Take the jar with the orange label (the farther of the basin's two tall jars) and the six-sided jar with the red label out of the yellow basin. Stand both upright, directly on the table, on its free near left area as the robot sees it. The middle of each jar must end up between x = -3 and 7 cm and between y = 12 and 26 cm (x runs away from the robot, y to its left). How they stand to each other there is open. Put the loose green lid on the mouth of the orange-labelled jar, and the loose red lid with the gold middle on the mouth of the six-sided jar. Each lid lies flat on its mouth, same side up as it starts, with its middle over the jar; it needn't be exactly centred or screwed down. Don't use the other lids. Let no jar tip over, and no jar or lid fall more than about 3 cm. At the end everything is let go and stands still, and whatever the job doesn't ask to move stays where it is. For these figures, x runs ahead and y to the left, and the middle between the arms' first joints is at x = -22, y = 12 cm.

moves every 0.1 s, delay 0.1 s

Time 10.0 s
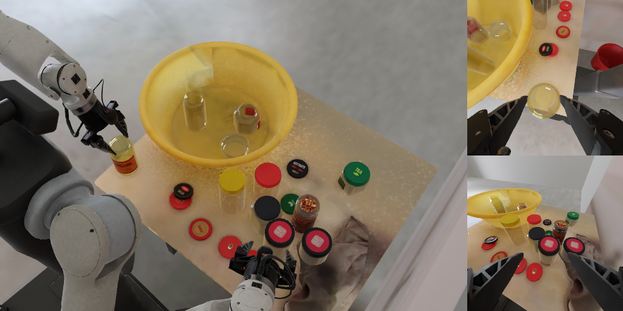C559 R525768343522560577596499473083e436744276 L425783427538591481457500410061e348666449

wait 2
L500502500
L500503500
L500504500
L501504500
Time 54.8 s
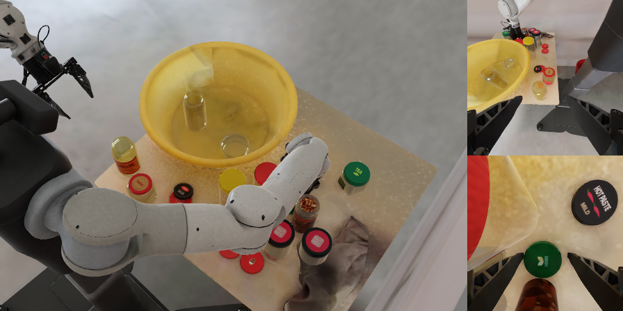C559 R548815396493600502588505547081e512715339 L404749434554574460440500420081e320652421

hold
R500500500
hold
R500499500
R500498500
hold
R501498500
R502499501
R504499502
R505498502
R503498502
R503498502
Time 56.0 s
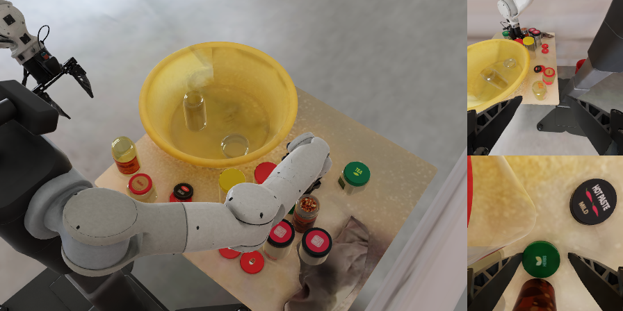C559 R549815396493600502588505547081e511715340 L404749434554574460440500420081e320652421

R504498503
R505498503
R505498503
R504498502
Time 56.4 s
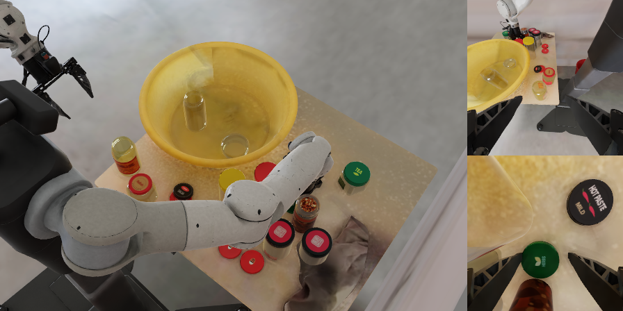C559 R550815397493600502588505547081e511716342 L404749434554574460440500420081e320652421

R504498502
R504498503501499499500
R505498503
R505498503
